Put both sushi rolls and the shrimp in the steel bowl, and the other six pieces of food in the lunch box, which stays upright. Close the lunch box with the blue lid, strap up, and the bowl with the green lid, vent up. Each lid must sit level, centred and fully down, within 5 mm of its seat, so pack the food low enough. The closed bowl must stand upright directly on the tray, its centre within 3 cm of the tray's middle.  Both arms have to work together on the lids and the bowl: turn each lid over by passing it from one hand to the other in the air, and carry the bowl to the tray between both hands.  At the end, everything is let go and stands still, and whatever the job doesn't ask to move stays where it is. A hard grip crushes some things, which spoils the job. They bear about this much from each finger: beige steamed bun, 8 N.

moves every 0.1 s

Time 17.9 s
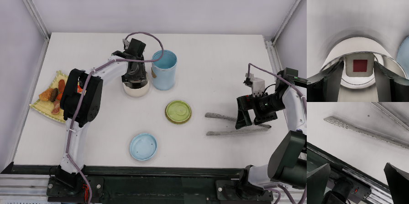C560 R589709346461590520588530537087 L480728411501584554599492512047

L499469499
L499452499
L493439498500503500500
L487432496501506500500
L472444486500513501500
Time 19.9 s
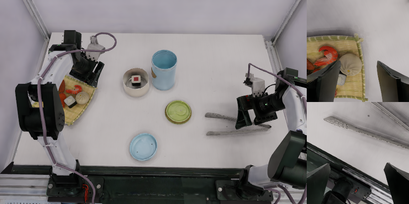C560 R589709346461590520588530537087 L434710396523589539586500450058

L469487472498528499500
L474487473499527499500
L473486473499527499500
L476485476500526498500
L478484478500525498500
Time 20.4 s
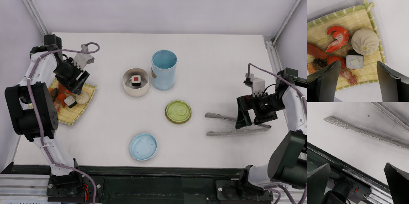C560 R589709346461590520588530537087 L420711389528591529572500430058

L485483484501520497500
L490485488501518496500
L495489490501516496500
L495492490500514495500
L495494491500511495500
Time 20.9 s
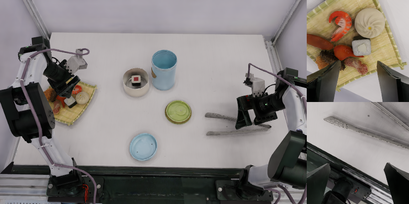C560 R589709346461590520588530537087 L413710386530592525560502420058

L497495492499510495500
L500494493499509495500
L502496494499508494500
L502497495499506494500
L502498495499505494500
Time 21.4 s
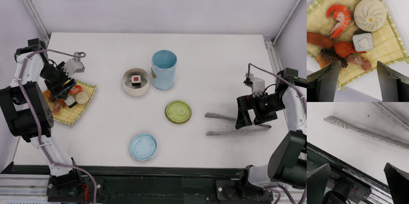C560 R589709346461590520588530537087 L410711385531592523555502416058

L504497495499504494500
L506496496499504494500
L507495496499503494500
L507495496499503494500
L507495495499503494500
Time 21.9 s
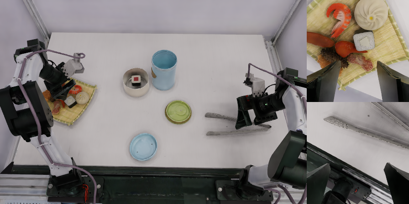C560 R589709346461590520588530537087 L410712385531592522553502415058

L507495495499502494500
L506495496499502494500
L505495497499501495500
L503496499
L502498500
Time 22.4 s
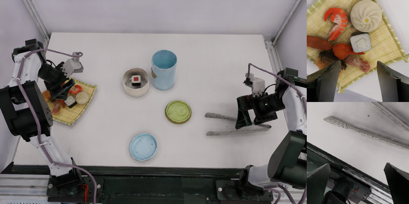C560 R589709346461590520588530537087 L411711384537591521551499414058

hold
hold
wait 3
L500504501499500504500
L500508500497500507500
L501518499493500514500
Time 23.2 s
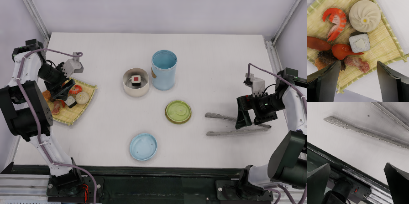C560 R589709346461590520588530537087 L411711384536591520551498414058

L501528497490499520500
L501534498489499521500
L498535496491497519500
L493533495492496516500
L492523495495496512500
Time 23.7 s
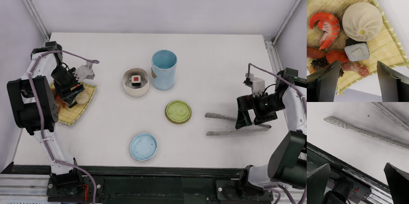C560 R589709346461590520588530537087 L414720384520597509549498413058

L492519497498496509500
L496517497499497507500
L497518495499498505500
L498517496499498505500
L499517497499498504500
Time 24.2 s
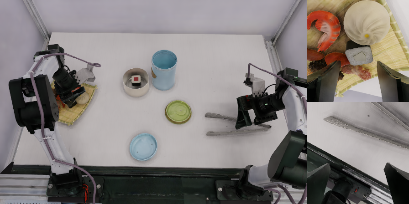C560 R589709346461590520588530537087 L412724384517598509551499414058

L499516496498498504500
L500515496498499504500
L500515495498499504500
L500513495498499504500
L500511494498499504500
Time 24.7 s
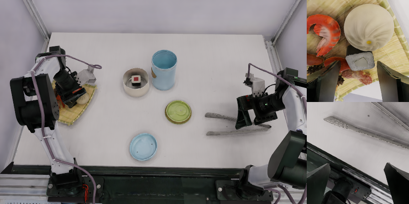C560 R589709346461590520588530537087 L412727384516598509551499414058

L499509495498499504500
L499508494498499504500
L500508494498499503500
L500508494498499503500
L500507495499499503494
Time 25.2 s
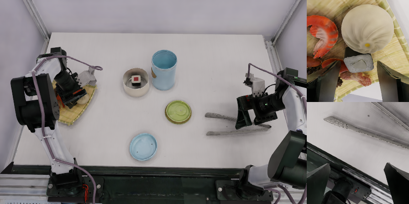C560 R589709346461590520588530537087 L412728383515599508551499414057

L499504497499499502494
L499501500500499502487
L499499501501499501487
L499499501501499500487
L500499500500500500487
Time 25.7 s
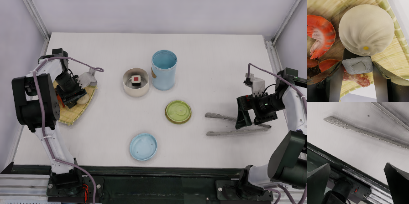C560 R589709346461590520588530537087 L412729383513599507552500415042

L500499500500500500494
L500499500500500500487
L500499500500500500494
L500499500500500500494
L500499500500500500494
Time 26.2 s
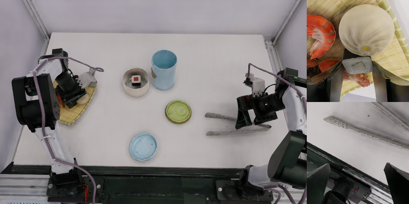C560 R589709346461590520588530537087 L412729383513599507552500415041

L500499500500500500504
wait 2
L500496500
L500493500
L501480500
L501468501
L508456504501497499500
L515447507502494499500
L528451506502488498500
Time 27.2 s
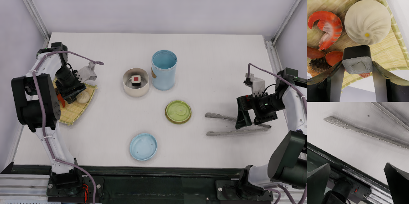C560 R589709346461590520588530537087 L414721385513599508554499416041

L538457506501484498500
L534468502501484498500
L536473503501482497500
L536476505501479497500
L534477507501480497500
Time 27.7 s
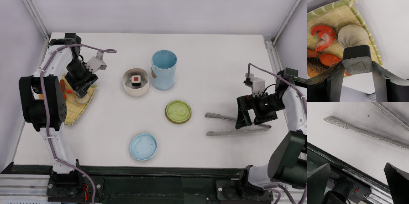C560 R589709346461590520588530537087 L428714387513599510568498427041

L538477510502479497500
L540482510500478497500
L535487508499480497500
L537490509498479497500
L538492508498477497500
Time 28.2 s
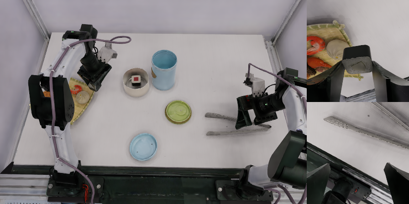C560 R589709346461590520588530537087 L442708391513598514582497442041

L533492508498479498500
L536493510499478498500
L538495510499477498500
L533496509499479498500
L536497510499479498500
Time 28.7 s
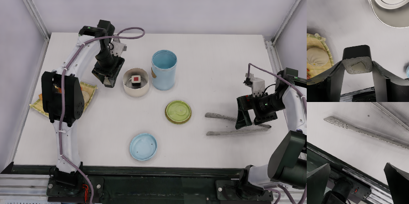C560 R589709346461590520588530537087 L457707394513598516592494462041

L538497511500478498500
L533497511500480498500
L534498510500480498500
L531497509500480499500
L529497511500481499500
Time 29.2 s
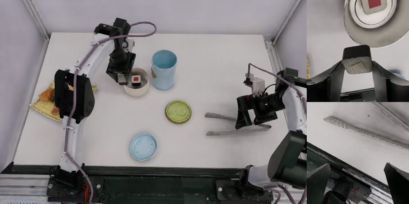C560 R589709346461590520588530537087 L471708397511598518598492483041

L522497508500485499500
L518500506500487499500
L513501504500489500500
L512501506500490500500
L512501507501492500500
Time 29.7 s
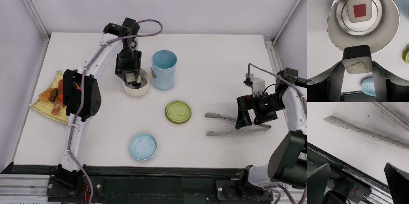C560 R589709346461590520588530537087 L477709398510598519599491495041

L510501506501493500500
L507500505501495500500
L506501505501496500500
L505502506502496500500
L505504505502497500500
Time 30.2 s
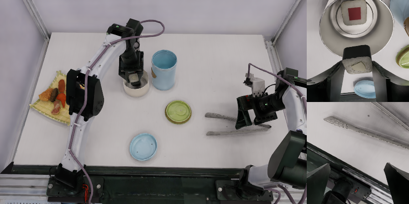C560 R589709346461590520588530537087 L480710398509598518599490502041

L504503505502498500500
L503503506
L501503505
L501503505
L501503505
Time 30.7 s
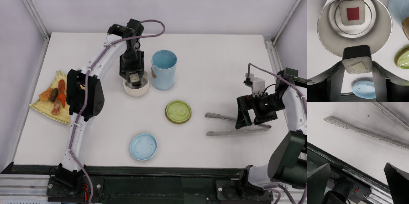C560 R589709346461590520588530537087 L481710398510598519599490503041

L501503505
L501503505
L500503503
L500502502
hold
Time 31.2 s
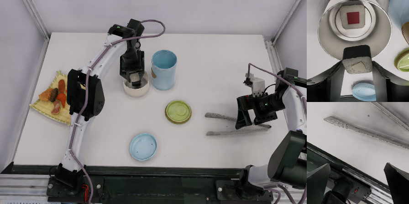C560 R589709346461590520588530537087 L481711400509598520599490503041

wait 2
L500502500499500501500
L500505500497500501500
L499514500496500502500
L499519500495500502500
L498522498496500502500
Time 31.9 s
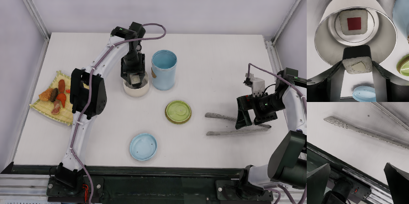C560 R589709346461590520588530537087 L481717400507598516600492503041

L499523499
L499520499
L499518500
L500511502
L501505503
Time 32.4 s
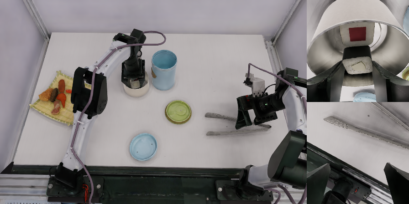C560 R589709346461590520588530537087 L481725399506599514600493504041

L501501502
hold
L499499499501500500514
L499498499500500500507
L499498498500500500505
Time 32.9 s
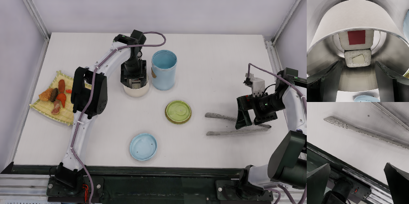C560 R589709346461590520588530537087 L481726400506599515600493504050

L500495499
L500495499
L500495499
L500495499
L500489499
L500483499
L499467499501500499500
L500452500503500498500
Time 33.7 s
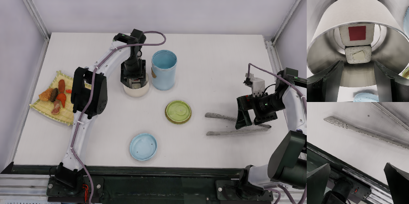C560 R589709346461590520588530537087 L481725399506599514600494504048

L491445499505500498500
L481446494506500498500
L467456487506500499500
L456467485506501500500
L453479489506501501500
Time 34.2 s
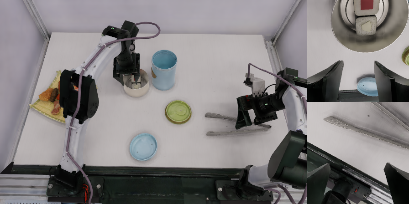C560 R589709346461590520588530537087 L474709394507598518600492504048

L453489497508501501500
L456495499508503501500
L456496497508504501500
L454493498509504501500
L453491499510504501500
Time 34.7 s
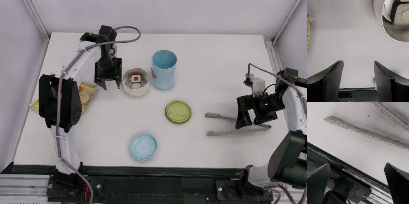C560 R589709346461590520588530537087 L456709388505598521600494505048

L453491499510504501500
L453493498510504501500
L454494497509504501500
L454495496509505501500
L454495496509505502500
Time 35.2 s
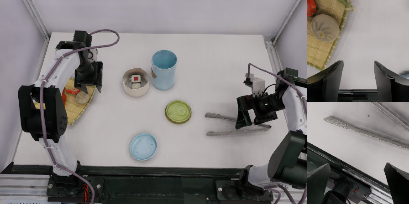C560 R589709346461590520588530537087 L438708384502596527600496506048

L455495496509505501500
L456495496508505501500
L456495496508506501500
L456496495508506501500
L456497494508506501500
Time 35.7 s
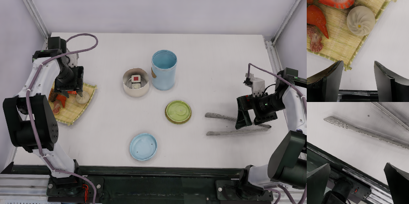C560 R589709346461590520588530537087 L420707378500595532600498506048

L456497494508506501500
L458497495508506501500
L462497497508507501500
L471497499507507500500
L477499501506507500500
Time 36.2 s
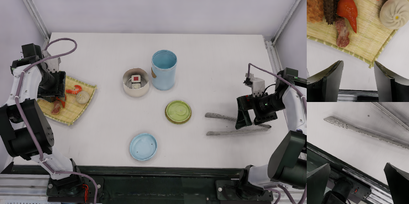C560 R589709346461590520588530537087 L405707374498593535600500506048

L482501502506506500500
L485502502506506500500
L486502502505505500500
L488500503506505500500
L488499504506504500500
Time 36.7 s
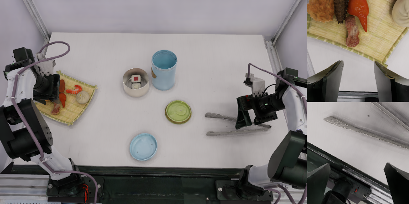C560 R589709346461590520588530537087 L399709372498593537600500503048

L492499504505504500500
L493500505505503500500
L494501505505503500500
L494504505505503499500
L494502504505503499500
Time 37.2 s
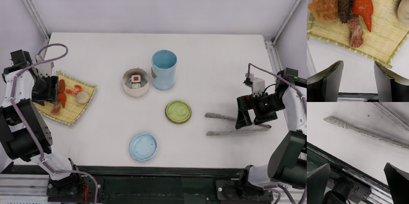C560 R589709346461590520588530537087 L398710372498593538600501503048

L496500506505503499500
L497498506505503499500
L498498506504503499500
L498498506504503499500
L498498505504502499500
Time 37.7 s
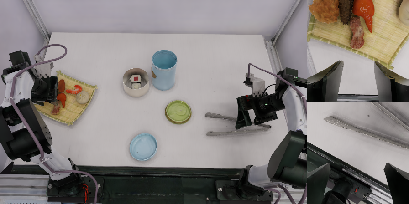C560 R589709346461590520588530537087 L397711372499592539600500502048

L498498505503502500500
L499498504
L500499502
hold
hold
